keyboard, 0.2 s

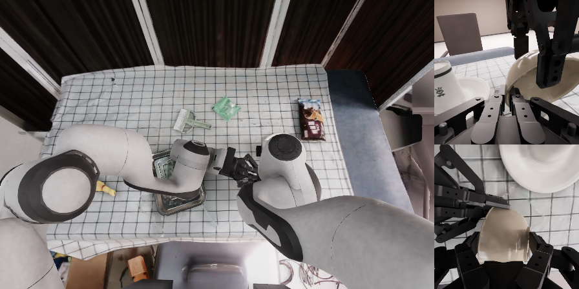R 164 785 188, 7 100 -1, 100 -7 -4, 66. L 154 823 228, 95 21 -25, -27 10 -96, 6. Camera 885, -1 92 40, 100 1 0

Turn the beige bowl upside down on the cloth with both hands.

R> x1 L> s1 x5
